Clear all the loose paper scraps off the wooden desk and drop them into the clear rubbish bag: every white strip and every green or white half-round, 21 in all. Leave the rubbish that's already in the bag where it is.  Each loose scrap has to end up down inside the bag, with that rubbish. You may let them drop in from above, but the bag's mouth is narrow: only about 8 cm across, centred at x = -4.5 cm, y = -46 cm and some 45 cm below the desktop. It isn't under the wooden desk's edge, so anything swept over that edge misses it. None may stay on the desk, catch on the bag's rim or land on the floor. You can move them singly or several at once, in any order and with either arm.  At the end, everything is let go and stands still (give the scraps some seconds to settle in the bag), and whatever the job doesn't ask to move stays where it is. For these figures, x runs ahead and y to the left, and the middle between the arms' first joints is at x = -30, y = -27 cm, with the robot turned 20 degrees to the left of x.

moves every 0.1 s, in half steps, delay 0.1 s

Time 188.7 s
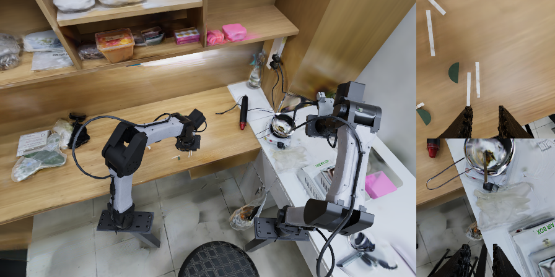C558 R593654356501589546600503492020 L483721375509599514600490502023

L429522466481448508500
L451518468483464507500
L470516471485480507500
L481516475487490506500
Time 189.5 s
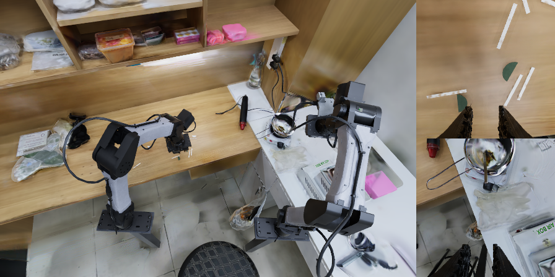C558 R593654356501589546600503492020 L475722374507599512596490525023

L485514476489498506500
L488512480491500506500
L491510485493500505500
L496506491
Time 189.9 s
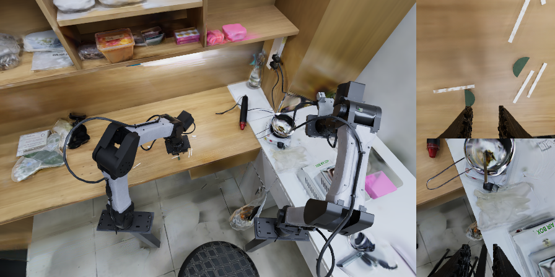C558 R593654356501589546600503492020 L474723371505600509596493526023

L499506496
L502504498
L502504500
L502504502
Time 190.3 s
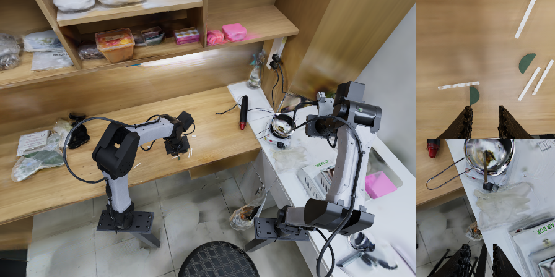C558 R593654356501589546600503492020 L473723371504600508596494527023

L502504502
L502504502
L502504502
L502504502
L502504502
L502502502
hold
L503498504
L503498504
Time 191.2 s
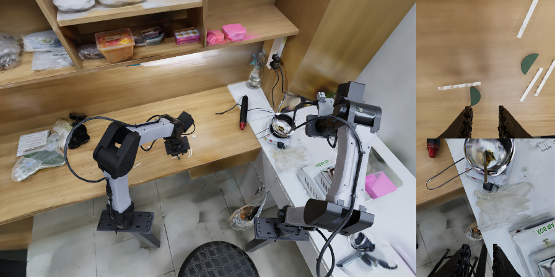C558 R593654356501589546600503492020 L473724371503600507596495527023

L498518498496500503500
L495536493491500506500
L494544491487500508500
L494542491489500506500
L497528494492500503500
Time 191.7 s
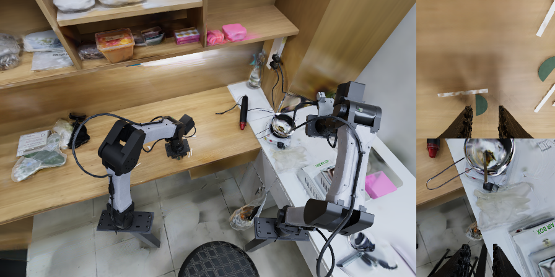C558 R593654356501589546600503492020 L472731369499600500596501527023

L499518496496500503500
L497522494494500503500
L497528492492500503500
L494532491493500505500
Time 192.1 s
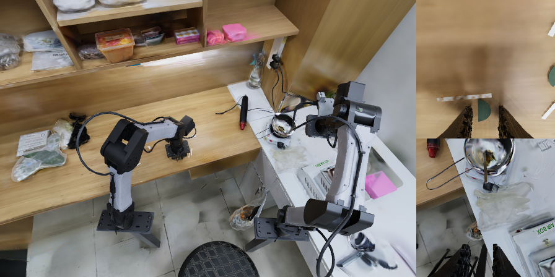C558 R593654356501589546600503492020 L472731369498600499596502527023

L494536489493500505500
L494538489493500505493
L492540489493500505493
L490540488493500505490
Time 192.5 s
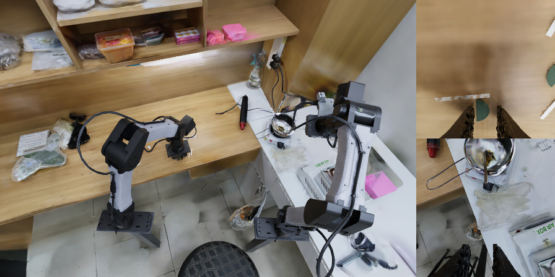C558 R593654356501589546600503492020 L472731369499600498596501527017

L485540486493500507493
L485540484494500509487
L483542485492500510490
L486526488495500507493
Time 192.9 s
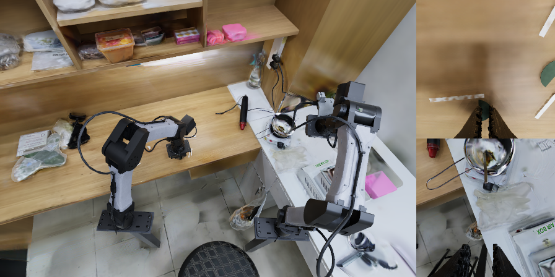C558 R593654356501589546600503492020 L473731369500600498596500527008

L489512494499500504493
L494490501506500501493
L499470506511500496493
L502448512517500493493
L505428517524500487493
L505434515521500490493
L499456508515500493493
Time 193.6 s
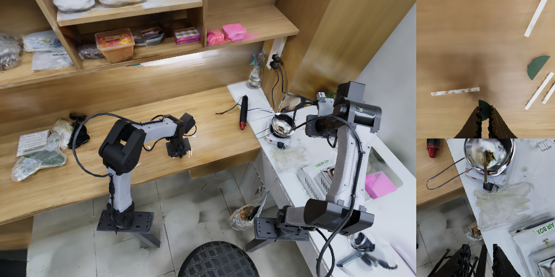C558 R593654356501589546600503492020 L474725371504600505596495527008

L496480503508500499493
L494488501506500499493
L496486501506500499493
L496488501506500499493
L496488501506500499493
L496486501506500499493
L496488501506500499493
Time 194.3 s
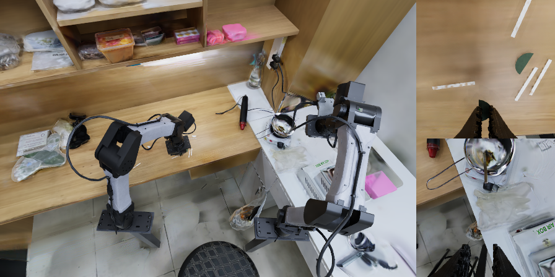C558 R593654356501589546600503492020 L474724371504600505596494527008

L496488503506500499493
L499490504506500499493
L499496506
L499500504
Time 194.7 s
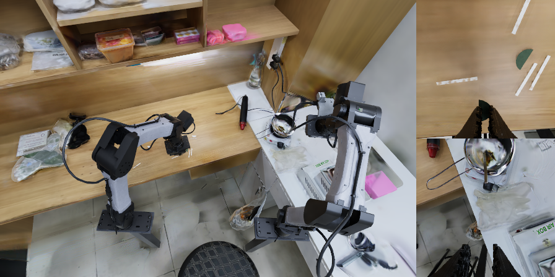C558 R593654356501589546600503492020 L474722370505600507596493527008

hold
hold
hold
hold
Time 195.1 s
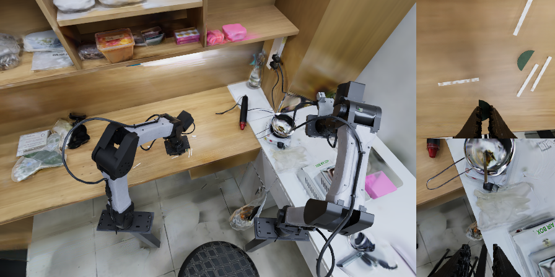C558 R593654356501589546600503492020 L473722371505600507596494527008

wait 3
L513500502502506500493
L548498507508524497493
L602494512517548493493
L667490510528578487493
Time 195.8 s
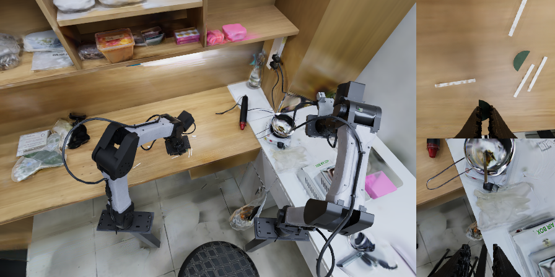C558 R593654356501589546600503492020 L477722370506599510598492519008

L726488503538602483493
L761494481543618480493
L779492449549628479493
L783486416555630476493
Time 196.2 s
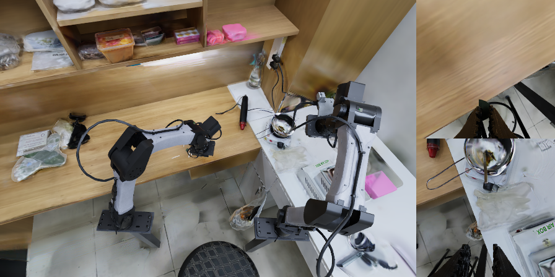C558 R593654356501589546600503492020 L515718365525595520591484461008

L698490439541592480493
L687486421543588478493
L682486406543586478493
L694482383546588473493
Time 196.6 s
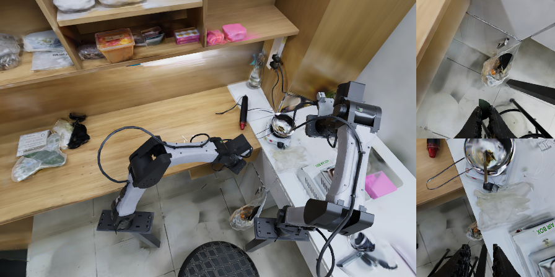C558 R593654356501589546600503492020 L545715350545587521559489420008

L675486368542580474493
L624492400531560480493
L574498462520532486493
L545502510512514490493
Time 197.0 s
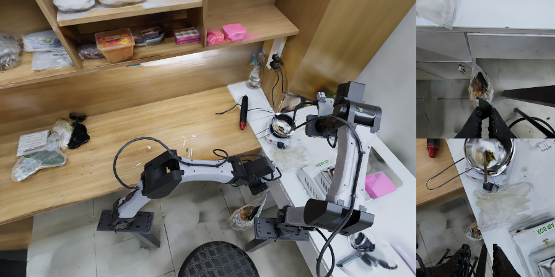C558 R593654356501589546600503492020 L565712328559579514525499403008

L531508523507504493493
L530510519505502493493
L529512515503502493493
L529512513503502493493
